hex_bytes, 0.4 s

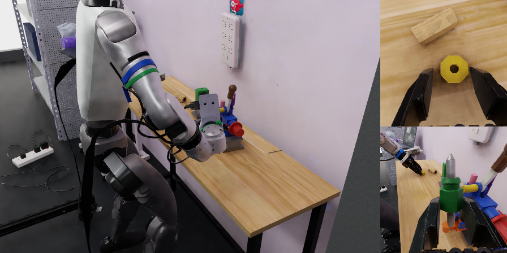R 48 447 878, -7 9 99, 99 -10 8, 26. L -104 566 1241, 68 70 21, 28 1 -96, 45. Camera 585, 0 48 88, 100 0 0

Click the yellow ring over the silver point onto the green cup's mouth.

800800800800800800FFF7FE8038257F080D802877
